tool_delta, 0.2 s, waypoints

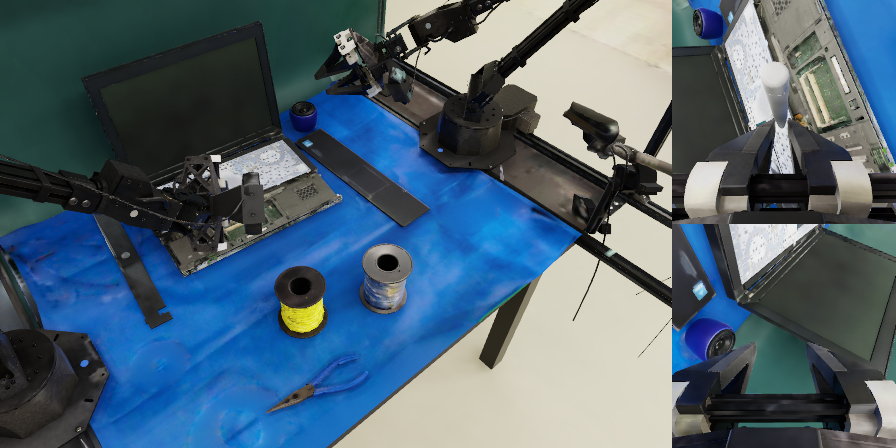R -19 592 933, -87 47 -13, -42 -86 -30, 45. L -189 650 656, 22 64 73, 5 74 -67, 5. Camera 747, 0 73 68, 100 0 0

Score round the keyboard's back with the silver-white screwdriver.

R500500500500500500500 L486497494504496478495
